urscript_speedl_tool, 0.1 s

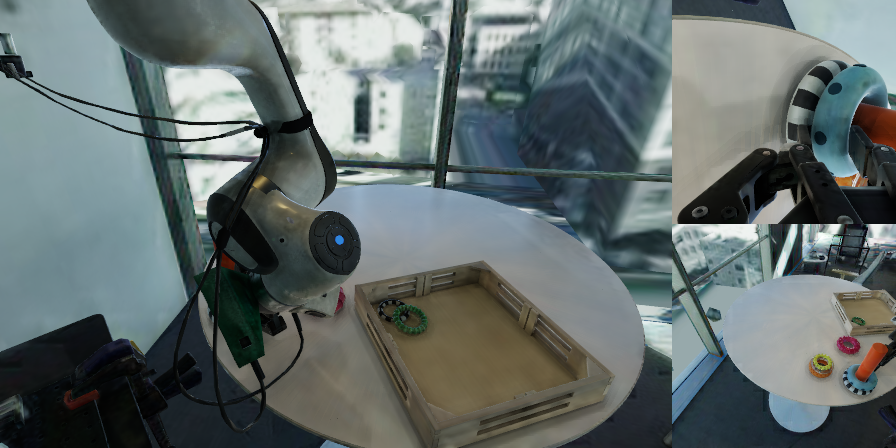R -167 448 527, -48 70 53, -47 -72 52, 33. Camera 495, -1 48 88, 100 1 0

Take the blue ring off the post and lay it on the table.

speedl(in_tool([0.007, 0.015, -0.009, -0.02, 0.01, 0.00]), a=5)
rq_move(164)
